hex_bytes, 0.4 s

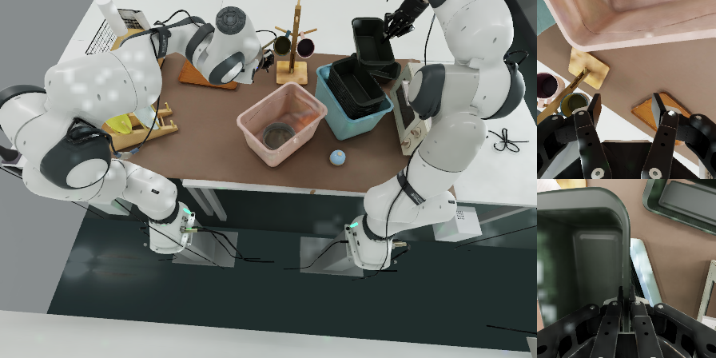R 452 646 885, -33 94 2, 95 33 2, 8. L -30 666 722, 15 87 46, -85 36 -40, 60. Camera 951, 1 91 42, 100 -1 0

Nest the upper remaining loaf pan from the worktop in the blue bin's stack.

7286FF84380077162EFFF8077F48047FE7FF8054F9
